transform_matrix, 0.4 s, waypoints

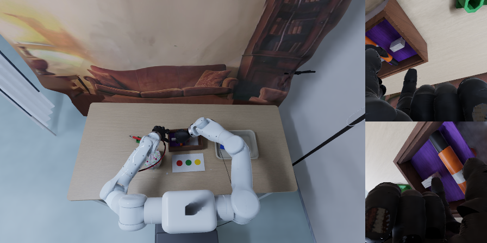R 529 13 82, 14 -5 -99, 9 -99 6, 42, tips 1 -123 193, 2 -174 196, -5 -135 119, 4 -134 105, 26 -135 103. L 498 117 149, -12 -50 -86, 99 3 -15, 51, tips 4 122 197, 11 186 195, -2 143 106, 14 142 90, 39 133 86. Camera -103 27 1410, 50 -2 -87, -4 -100 0
right matrix: 0.987 0.090 0.137 0.529 0.097 -0.994 -0.047 0.013 0.132 0.060 -0.989 0.082; gripper: 0.042; thumb: 0.001 -0.123 0.193; index: 0.002 -0.174 0.196; middle: -0.005 -0.135 0.119; ring: 0.004 -0.134 0.105; little: 0.026 -0.135 0.103
left matrix: -0.100 0.988 -0.118 0.498 0.864 0.027 -0.503 0.117 -0.494 -0.152 -0.856 0.149; gripper: 0.051; thumb: 0.004 0.122 0.197; index: 0.011 0.186 0.195; middle: -0.002 0.143 0.106; ring: 0.014 0.142 0.090; little: 0.039 0.133 0.086

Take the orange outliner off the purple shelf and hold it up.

right matrix: 0.986 0.090 0.142 0.531 0.097 -0.994 -0.048 0.013 0.137 0.061 -0.989 0.055; gripper: 0.022; thumb: 0.008 -0.130 0.189; index: 0.006 -0.166 0.191; middle: -0.006 -0.136 0.119
left matrix: -0.099 0.988 -0.117 0.498 0.864 0.027 -0.503 0.117 -0.494 -0.151 -0.856 0.149; gripper: 0.049; thumb: 0.003 0.121 0.197
